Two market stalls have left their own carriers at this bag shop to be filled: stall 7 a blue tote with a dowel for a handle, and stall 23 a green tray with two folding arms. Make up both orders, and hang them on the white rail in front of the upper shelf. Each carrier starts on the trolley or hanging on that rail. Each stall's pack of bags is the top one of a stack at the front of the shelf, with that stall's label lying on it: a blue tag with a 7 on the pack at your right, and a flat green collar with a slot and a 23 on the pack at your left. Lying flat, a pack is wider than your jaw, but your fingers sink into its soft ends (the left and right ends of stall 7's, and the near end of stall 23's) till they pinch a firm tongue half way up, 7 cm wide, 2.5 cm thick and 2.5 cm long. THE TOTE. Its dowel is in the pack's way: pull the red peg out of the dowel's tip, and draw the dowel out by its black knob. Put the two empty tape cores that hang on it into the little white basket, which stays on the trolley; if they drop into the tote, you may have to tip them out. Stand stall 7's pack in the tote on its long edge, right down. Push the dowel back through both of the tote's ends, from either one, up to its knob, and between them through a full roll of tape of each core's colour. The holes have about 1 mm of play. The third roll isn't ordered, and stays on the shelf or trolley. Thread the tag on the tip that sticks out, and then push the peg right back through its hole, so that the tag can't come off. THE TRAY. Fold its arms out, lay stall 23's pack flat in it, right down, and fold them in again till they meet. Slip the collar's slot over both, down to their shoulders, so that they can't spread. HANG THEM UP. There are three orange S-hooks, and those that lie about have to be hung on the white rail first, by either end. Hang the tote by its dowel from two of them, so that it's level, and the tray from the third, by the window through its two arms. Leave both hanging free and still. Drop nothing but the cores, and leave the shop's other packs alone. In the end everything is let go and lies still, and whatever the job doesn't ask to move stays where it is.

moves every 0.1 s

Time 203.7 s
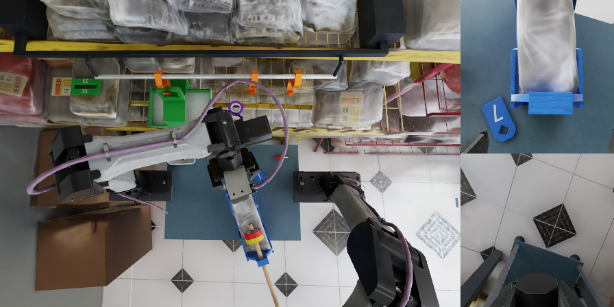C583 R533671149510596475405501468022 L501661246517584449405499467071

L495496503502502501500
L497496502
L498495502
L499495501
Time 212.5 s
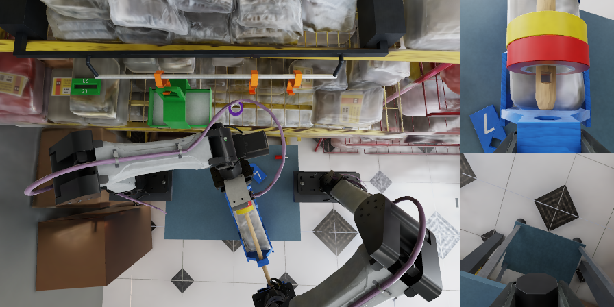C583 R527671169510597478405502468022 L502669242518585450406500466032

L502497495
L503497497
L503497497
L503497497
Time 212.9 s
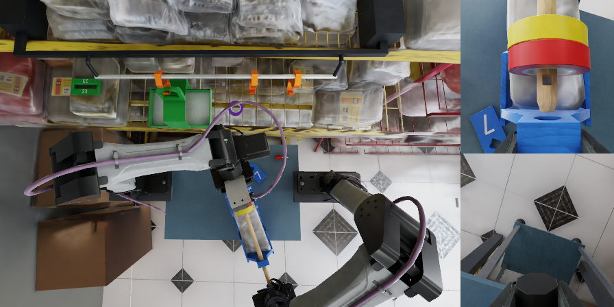C583 R527671169510597478405502468022 L502669241518585451406500466032

L502497498
L502498499
hold
hold
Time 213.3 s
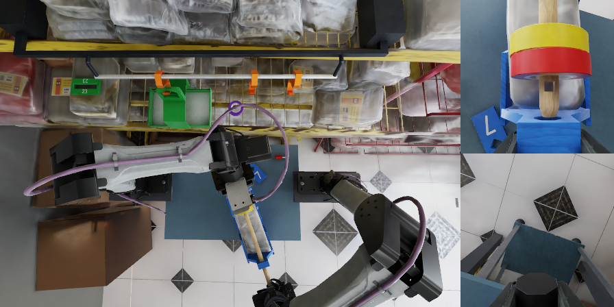C583 R527671169510597477405502468022 L502668240517586452406500467032

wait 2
L501500499
L502500498
L503500496
L503500493
L504501492
L504501491
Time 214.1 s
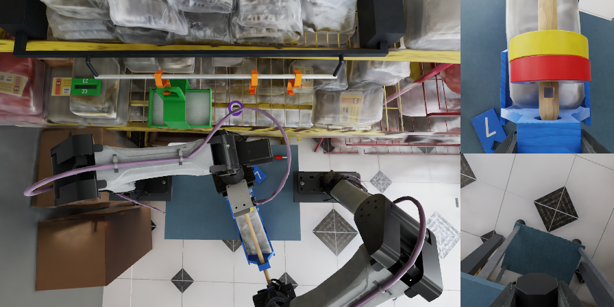C583 R527671169510597477405502468022 L503668239517587453406500467032

L503501493
L503500495
L502500497
L502500498
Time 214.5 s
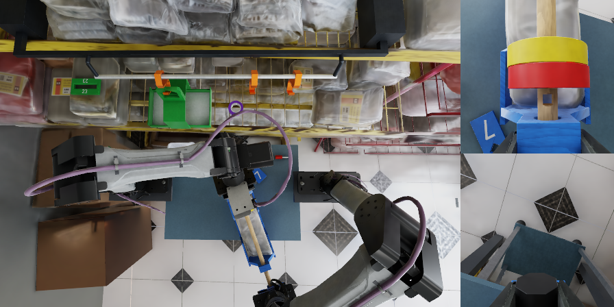C583 R527671169510597477405502468022 L503669238516587453406500467032

L502499498
L502499498
L502500498
L501500498
L500500497
L501500497
L501500498
L500500498
L500500498
R497501506 L501501498497500499490
R496501511 L501502498497500499490
R494501516 L500501498497500499490
R491500521
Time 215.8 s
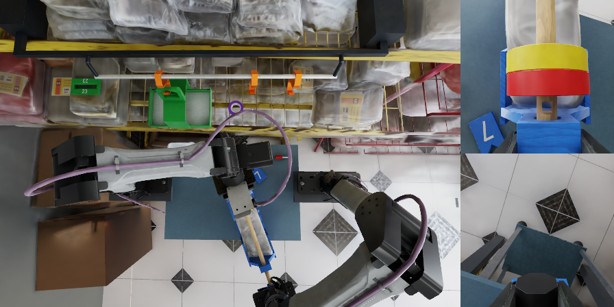C583 R527671170511596476406503467022 L503669238517586452406499466032

R490501523
R490501524
R490501523
R490501522502501503500
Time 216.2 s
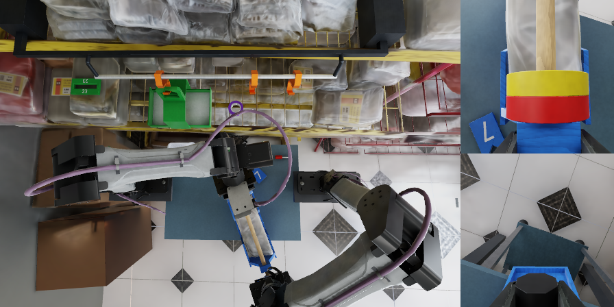C583 R525671176512596475406504467022 L503669238517586452406500466032

R491501517502501503500
R493501512502501503500
R494501508502501502500
R494501507502501502500
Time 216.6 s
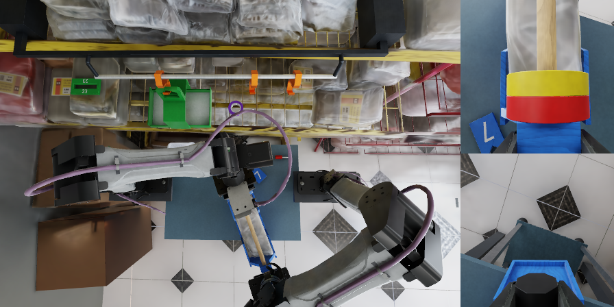C583 R525671177512596475406503467022 L503669238517586452406500466032

R494501507502501502500
R494501507502501502500
R494501506502501502500
R495501505502501502500
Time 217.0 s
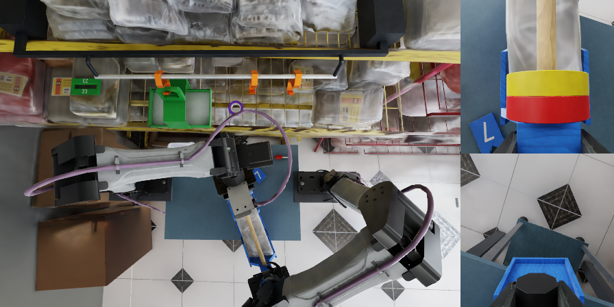C583 R525671178512596476406504467022 L503669238517586452406500466032

R496501504501501503500
R496500503
R496500502
R497500501
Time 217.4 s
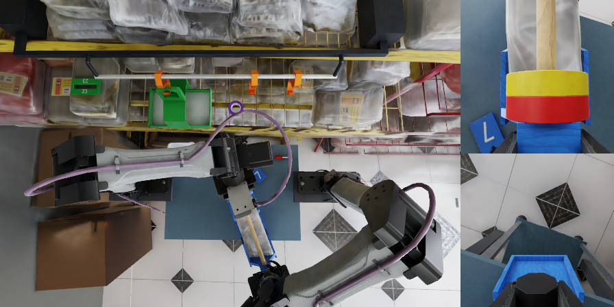C583 R524671179511596476406503467022 L503669238517586452406500466032

R497500501
R497500500
R497500501
R497500500
R497500500
R497500500
R497500500
R497500500
R497500500
R497500500 L499500499498501499525
R497500500 L499500499498501499525
R498500501 L499500499499501499522
R502500500 L495501503502503501500
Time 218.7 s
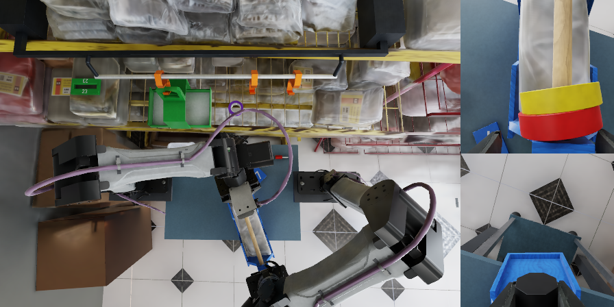C583 R522671179507597477405499468022 L505668236520583449407500463055

R505500500500499497500 L494503504504504501500
R506500499500499496500 L493503504504504501500
R506500499499499496500 L494502504504503501500
R506500498499499496500 L495502505503502501500
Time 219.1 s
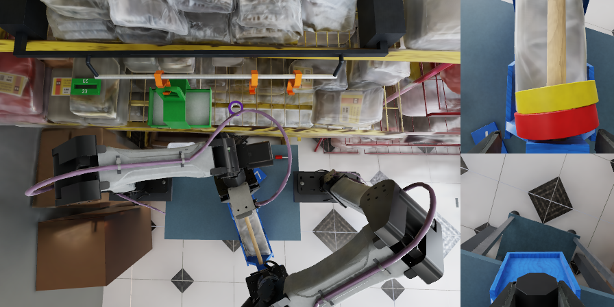C583 R522671180506597477405499469022 L504669237519584449406500466055

R506500498499499496500 L497502504503501501500
R506500498499499497500 L499501503
R506500498499499497500
R505500498499499497500
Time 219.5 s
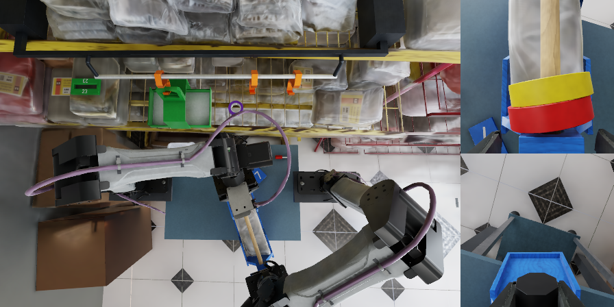C583 R522671180507597477405499469022 L503669237517585451406500467055

R505500498499499497500
R505500499499499497500 L501498500
R504500499 L501498500
R504500499 L501498500
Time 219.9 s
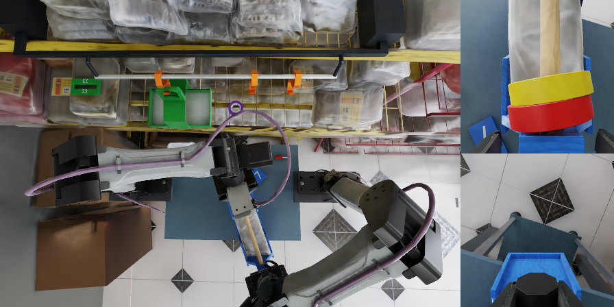C583 R522671180507597477405500468022 L503669237517585451406500467055

R504500499 L501498500
R504500499 L501498500
R504500499 L501498500
R503500499 L501499499
R503500499 L501499499
R503500499 L501498500
R503500499 L501499500
R503500499 L501499500
R503500499 L501499499
R503500499
R502500500
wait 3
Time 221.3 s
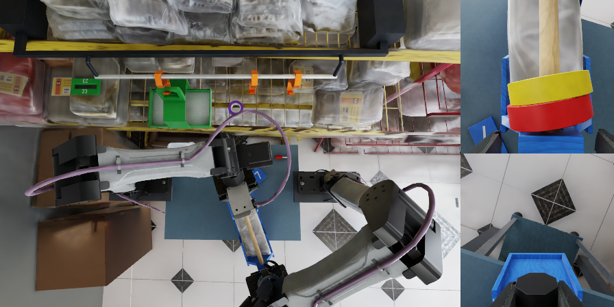C583 R522671180509597477405501468022 L503669237517585451406500467055

hold
L498490505500500500505
L495481510499500500505
L494474514
L492471517499499500500
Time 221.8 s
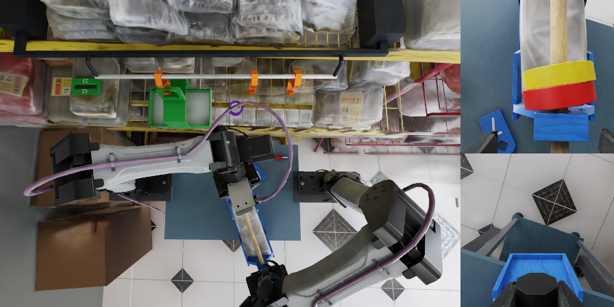C583 R523671180509597477405501468022 L504664241519585451406501465059

L496477518497495500500
L500483518495490499500
L509491526494484497500
L517495533494478494500
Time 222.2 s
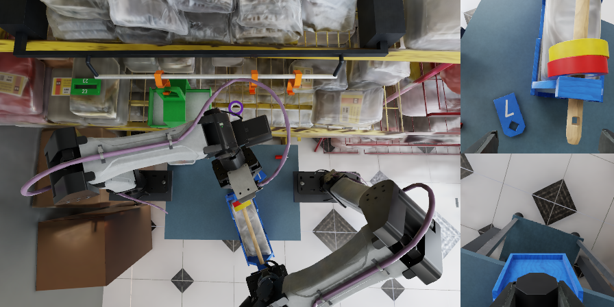C583 R523671180509597477405501468022 L506659249527583452411502454059

L522505538497480490500
L522515539501483488500
L516529532503489489500
L512537527505492490500
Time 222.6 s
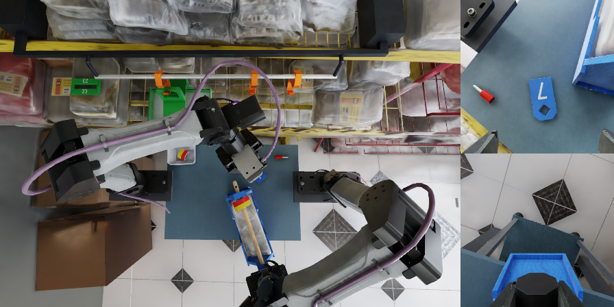C583 R523671180509597477405501468022 L511664260542580458421510439059

L507551520501494492500
L503562515496494493500
L500570509488494497500
L500569504483494498500
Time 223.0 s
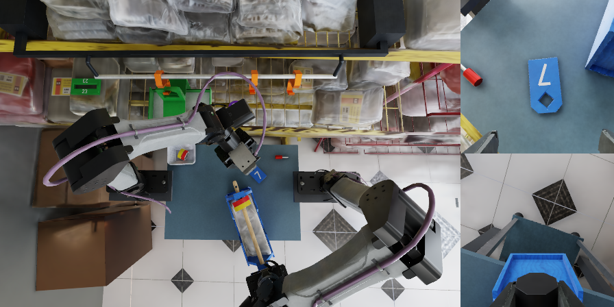C583 R523671180509597477405501468022 L509684264546578457426507433059

L504551501484495497500
L505537499486496496500
L505517498491498496500
L503508498494499497500
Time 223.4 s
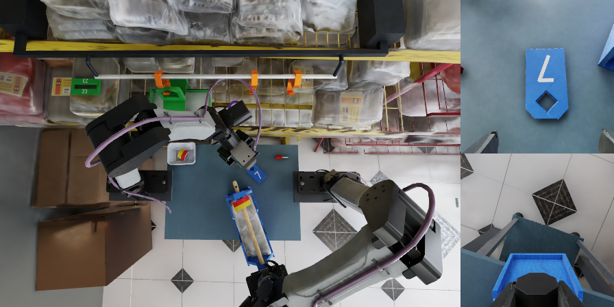C583 R523671180509597477405501468022 L510695265549572451429501430059

L499505497496500498500
L497505497497500499500
L495506497497500501500
L494507497497500501500
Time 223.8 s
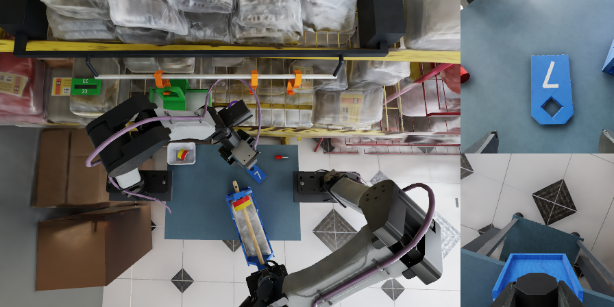C583 R523671180509597477405501468022 L511694265551570450429502430059

L494508496497500502500
L495507497
L498503498
hold
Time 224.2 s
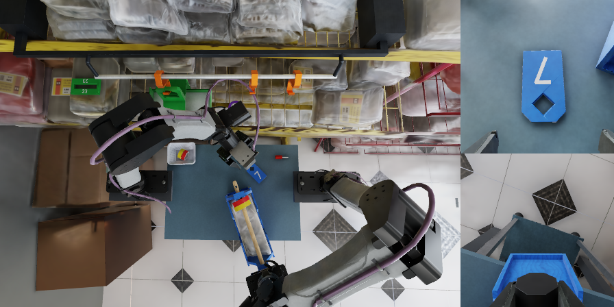C583 R523671180509597477405501468022 L510696264550570448429499430059

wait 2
L504507498
L509514495501499499500
L512522492
L513524490
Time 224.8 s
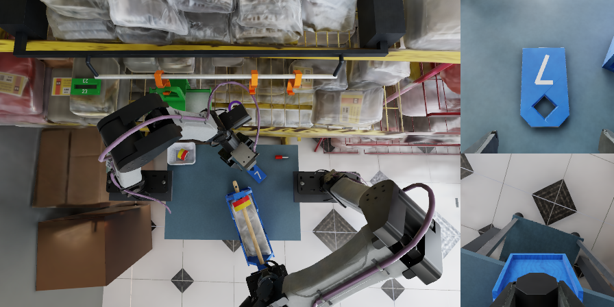C583 R523671180509597477405501468022 L511701262550569448429498429059

L514520491
L514516494
L512512496
L510512497502499500500
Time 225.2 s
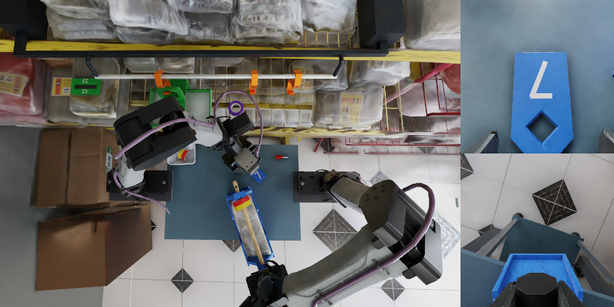C583 R523671180509597477405501468022 L514706259550568447429497429059

L507509499
L505506500
L505502502503499500500
L504502502503499501500
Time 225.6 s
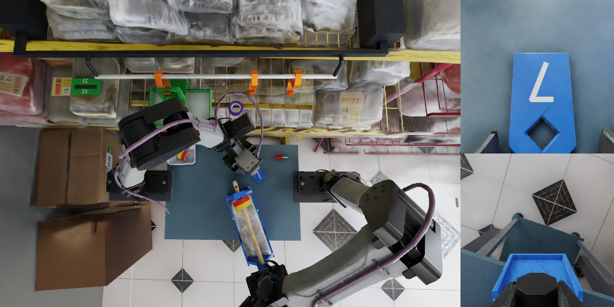C583 R523671180509597477405501468022 L514707259551568447430497429059

L504503501503500501500
L504503501503500501500
L503502502
L502502502
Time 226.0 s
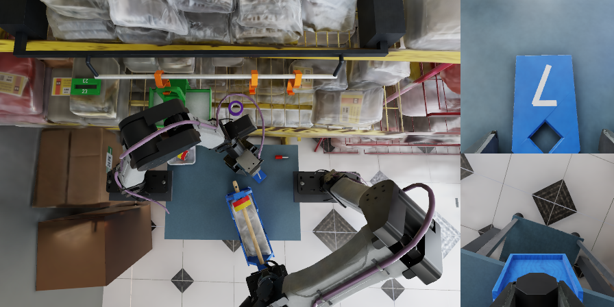C583 R523671180509597477405501468022 L515707259550569448429498429059

L501502502
L500502501
hold
hold
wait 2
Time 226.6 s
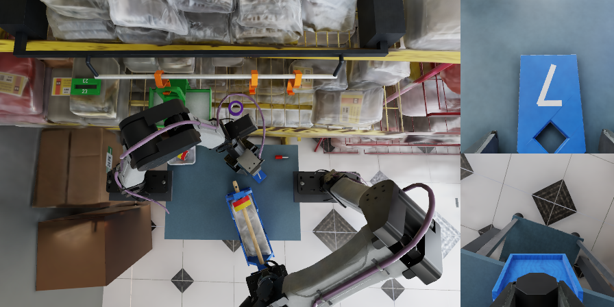C583 R523671180509597477405501468022 L516707259551569449429499429059

hold
hold
hold
L499501500500500500460
L499501500500500500460
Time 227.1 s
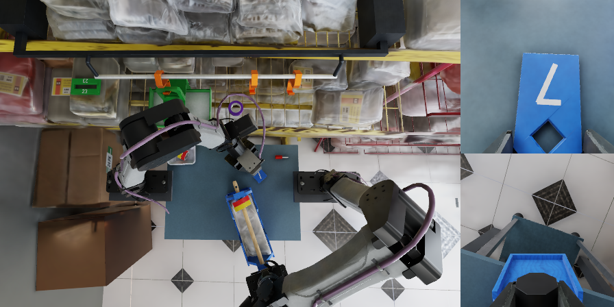C583 R523671180509597477405501468022 L516707260551569449430500429040

L498500499499500501460
L498501499499500501462
L498501499499500501462
L498501499499500501462
L498501499
L498501499
L498501499
L498500499
L498500499
L498500498
L498501498
L498501499
L498500499
L498500499
L498501499
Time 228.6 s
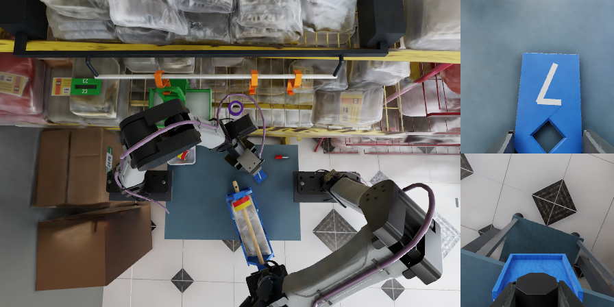C583 R523671180509597477405501468022 L516707259551569449430500429039

L499501499
hold
L498489499
L497477499499499502490
L496467499496495505490
L500457502495491505490
